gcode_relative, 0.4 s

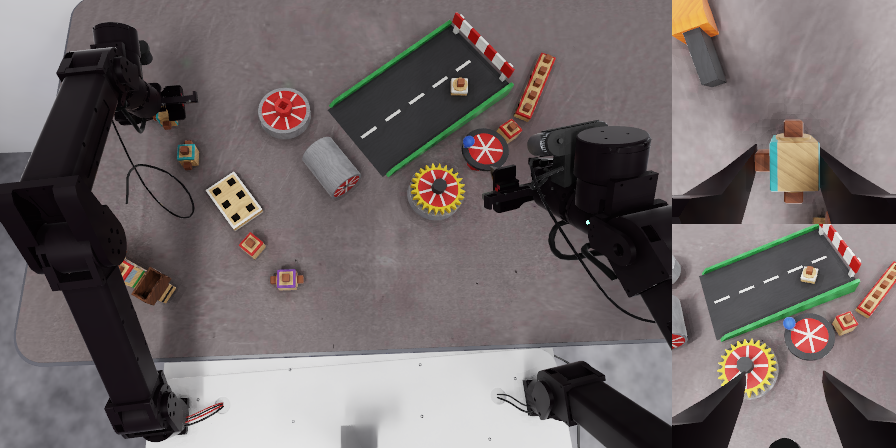R 324 -238 196, 66 16 -73, 20 -98 -3, 58. L 539 341 36, 32 2 -95, 6 -100 0, 42. Camera 76 32 765, 30 -1 -95, -5 -100 0

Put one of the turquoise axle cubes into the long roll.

T1 G91 G1 X29.2 Y73.3 Z7.9 A10.1 B7.0 C12.5 S47.5
T2 G91 G1 X-17.1 Y-51.4 Z44.2 A-0.7 B-5.2 C-16.8 S0.0
